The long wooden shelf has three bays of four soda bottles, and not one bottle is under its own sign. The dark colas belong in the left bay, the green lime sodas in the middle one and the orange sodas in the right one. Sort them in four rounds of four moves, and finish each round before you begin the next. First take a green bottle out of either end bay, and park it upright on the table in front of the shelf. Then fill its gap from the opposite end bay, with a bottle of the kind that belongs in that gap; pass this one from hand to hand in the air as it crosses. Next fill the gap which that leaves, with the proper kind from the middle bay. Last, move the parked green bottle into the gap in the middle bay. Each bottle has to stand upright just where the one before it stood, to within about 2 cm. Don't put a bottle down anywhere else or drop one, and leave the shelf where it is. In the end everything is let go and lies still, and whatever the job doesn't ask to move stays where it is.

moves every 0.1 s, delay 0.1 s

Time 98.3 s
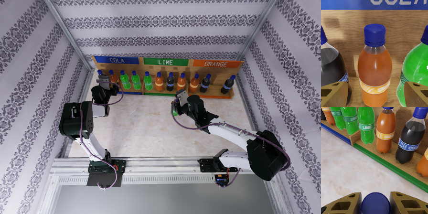C559 R511671364449544574582499557028 L412676406507517598600499493059

R502499498
R502499499
R501499499
hold
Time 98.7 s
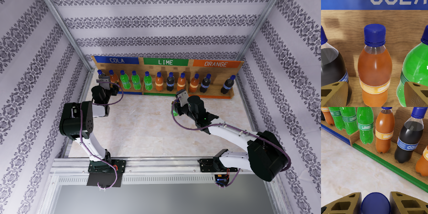C559 R512671364449544575583499556028 L412676406507516598600499493059

hold
R500499499499499500521 L500501512
R500499499499499500521 L499502524
R500499500499499500518 L500505533
R499502500 L501517534496500499500
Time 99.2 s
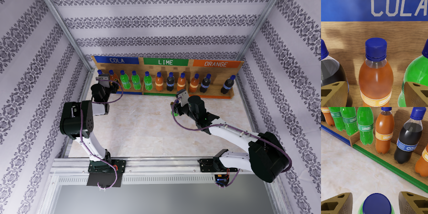C559 R512669364449543575583499556048 L411670414507510599600500493059

R500492497 L503526524493500499500
R502480494 L506527516492501499500
R503465493499498500500 L506527508492501499500
R503455493500497501500 L506527504491500499500
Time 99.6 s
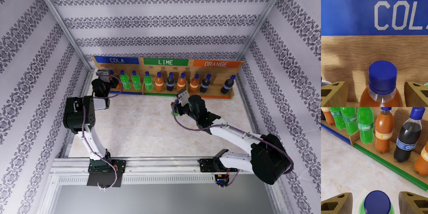C559 R513665363449543575583499556048 L411670418507509599600500493059

R497459498499491500528 L505528503491500499500
R492467502497485498528 L505528502491500499500
R486478509496479497515 L505527502492500499500
R479487511495474496500 L505527502492500499500
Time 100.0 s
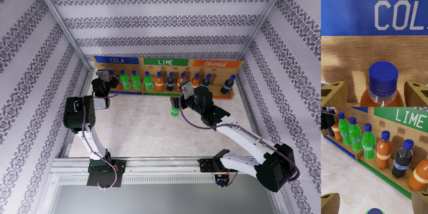C559 R512647365443538573578499562075 L411671419507510599600500493059

R474498512494471496500 L504524502492500499500
R473502509494468496500 L504518501494500499500
R473501506496467497500 L501510500496500500460
R474500505497467499500 L500503500499500500460
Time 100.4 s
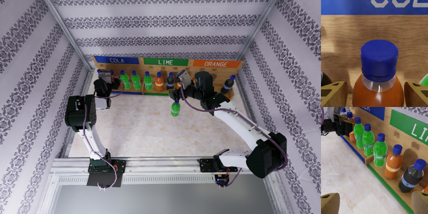C559 R506644372429542556562499579075 L412677419508516598600499492053

R475503502497468499500 L499500500500500500460
R476506500496469499500 L499500500500500500460
R478509498496473499500 L499485503505500500460
R481511497495476500500 L499470505511500501490
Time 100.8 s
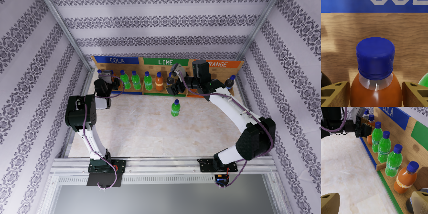C559 R499641376417542537539497592075 L412677419508516598600499492054

R488512495495483500500 L499470505511500501490
R489513496495488500500 L499456500511500501490
R490513497495493500500 L498443495511500501490
R487513500495494501500 L498438482511500501490
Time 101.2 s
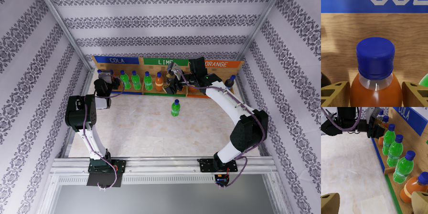C559 R496642376414543528530497595075 L412677419508517598600498492054

R486514501495495501500 L498433470511500501490
R485513501496496501500 L498436458513500501490
R483511501497496501500 L498445453514501501490
R484509502497496501500 L503457453513503501490
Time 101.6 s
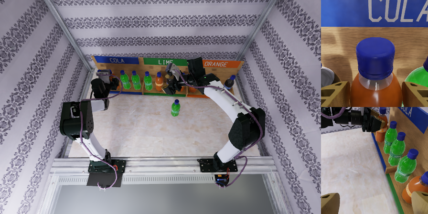C559 R494644376414544526528499596075 L413668409508518598600498493054

R485509504497497501500 L510463454512505501490
R489508505497498501500 L523462462513509501490
R491507504498498501500 L535458468514513501490
R492506504 L545458477515517501490
